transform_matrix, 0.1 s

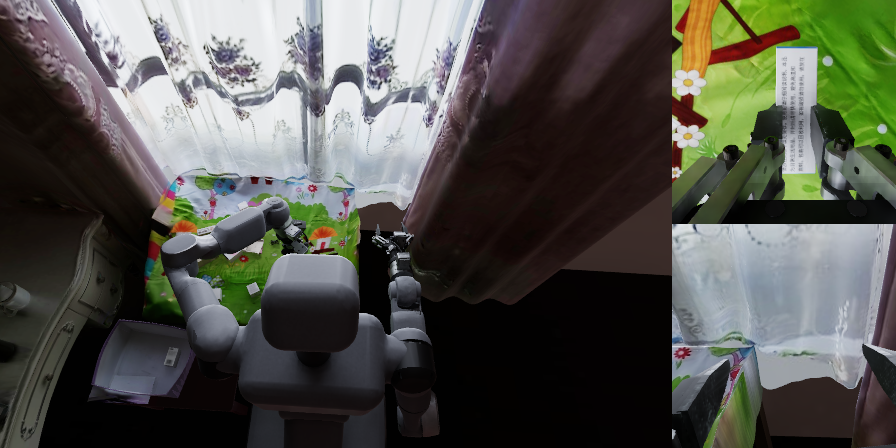R 546 -224 387, 96 12 -25, 12 -99 2, 88. L 448 107 208, -21 -26 -94, -78 63 0, 17. Camera -173 -36 1621, 50 1 -87, 6 -100 2
right matrix: 0.248 0.124 0.961 0.546 0.050 -0.992 0.115 -0.224 0.967 0.019 -0.252 0.387; gripper: 0.088
left matrix: -0.590 -0.779 -0.213 0.448 -0.733 0.627 -0.264 0.107 0.339 0.000 -0.941 0.208; gripper: 0.017

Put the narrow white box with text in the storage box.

left matrix: -0.589 -0.780 -0.213 0.444 -0.734 0.626 -0.264 0.112 0.339 0.001 -0.941 0.211; gripper: 0.000
